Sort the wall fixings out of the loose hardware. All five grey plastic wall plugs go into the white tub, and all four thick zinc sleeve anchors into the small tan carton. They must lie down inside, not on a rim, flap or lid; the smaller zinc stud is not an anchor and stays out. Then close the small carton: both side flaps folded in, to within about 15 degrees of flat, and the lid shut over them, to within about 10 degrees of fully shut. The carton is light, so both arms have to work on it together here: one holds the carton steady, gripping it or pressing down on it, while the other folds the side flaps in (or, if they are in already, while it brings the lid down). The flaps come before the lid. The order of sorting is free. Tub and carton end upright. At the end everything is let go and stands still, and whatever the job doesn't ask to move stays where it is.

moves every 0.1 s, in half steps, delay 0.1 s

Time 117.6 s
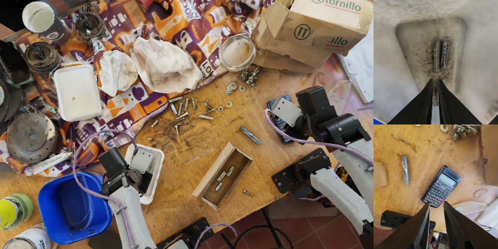C587 R578710260496599512557492582025 L457733217503600495592496462009

L495488511508502506492
L496490509506502502492
L500494506
hold
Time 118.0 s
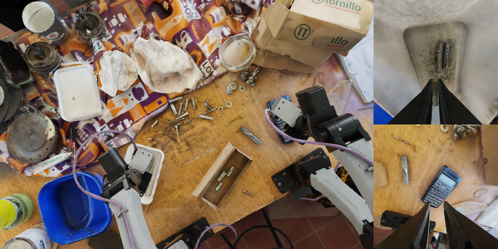C587 R578710260496599512557492582025 L456731218501600499592499462009

hold
hold
L502500501500500500514
L502498501500500500514
L500496500500500500511
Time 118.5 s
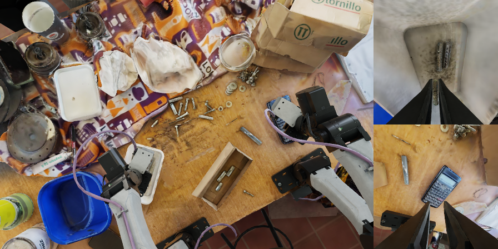C587 R578710260496599512557492582025 L456731218501600499592499461015

L500494500
L507478505500504500500
L513462510500508500500
L529438525502518501500
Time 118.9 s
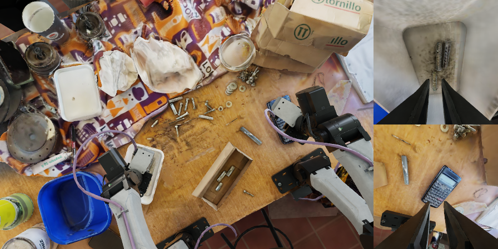C587 R578710260496599512557492582025 L456731218501600499592499461021

L543422533502528501500
L569420546498542499500
L589428552496554498500
L614446565494568498500
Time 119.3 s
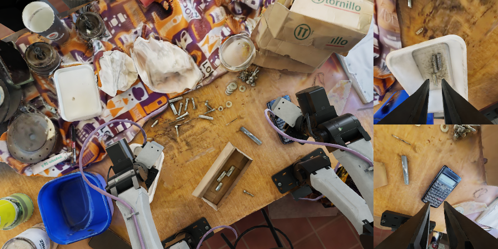C587 R578710260496599512557492582025 L464719227499600502584502445021

L627460570492578499500
L634486578490584498500
L635506582489586500500
L630530583491586501500
